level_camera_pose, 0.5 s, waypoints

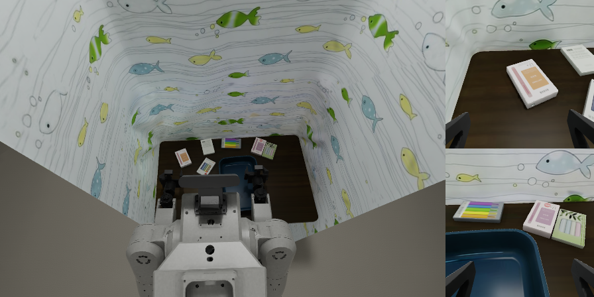R 198 1271 545, -3 36 93, 100 0 3, 89. L -282 1284 521, 1 38 93, 100 -1 -1, 89. Camera 1421, 1 88 47, 100 -1 0
R550818386497536593600500503089 L429821380501538593600499499089

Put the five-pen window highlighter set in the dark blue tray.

R562817383497536593600501503089 L440823385511549587599500487089
